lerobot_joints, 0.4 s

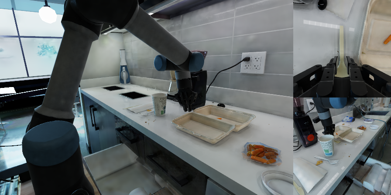R joints -180 -66 95 -120 -100 -6, 621 92 49, 2 -17 -98, 10 -98 18, 18. Camera -17 -426 316, 57 79 -24, 80 -60 -5
{"j1.pos": -179.9, "j2.pos": -65.9, "j3.pos": 94.6, "j4.pos": -119.7, "j5.pos": -100.2, "j6.pos": -5.6, "grip.pos": 21}

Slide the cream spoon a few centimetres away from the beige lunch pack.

{"j1.pos": -180.1, "j2.pos": -64.4, "j3.pos": 95.8, "j4.pos": -122.2, "j5.pos": -100.2, "j6.pos": -5.7, "grip.pos": 21}
